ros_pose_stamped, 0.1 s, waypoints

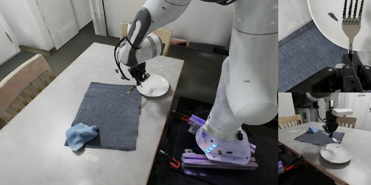R 411 -199 91, -2 -1 -100, -96 29 2, 8. Camera 172 454 741, 24 -65 -72, -94 -34 0
pose: {position: {x: 0.4113, y: -0.1993, z: 0.0914}, orientation: {x: 0.596, y: -0.803, z: -0.003, w: 0.009}}
gripper: {position: 0.0077}

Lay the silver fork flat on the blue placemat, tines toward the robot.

pose: {position: {x: 0.4573, y: -0.1894, z: 0.0801}, orientation: {x: 0.462, y: -0.886, z: 0.001, w: 0.027}}
gripper: {position: 0.0000}
